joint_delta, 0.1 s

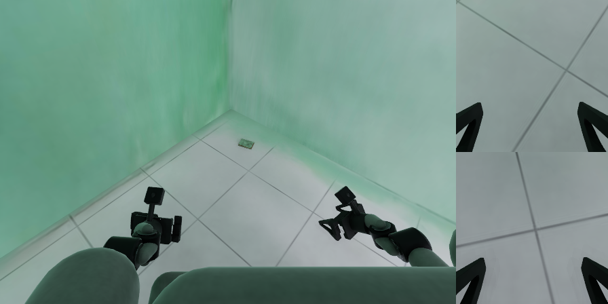R joints 25 44 5 -105 9 16 -35, 441 -281 60, 58 42 -70, 59 -81 0, 89. L joints 44 30 14 -141 17 50 -6, 388 253 129, 67 -7 -74, -11 -99 0, 89. Torso joints 18. Base. Camera 65 60 750, 70 0 -71, 0 -100 0

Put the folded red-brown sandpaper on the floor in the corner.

R501501500500501500500501 L501501500499501500501500 B502500501
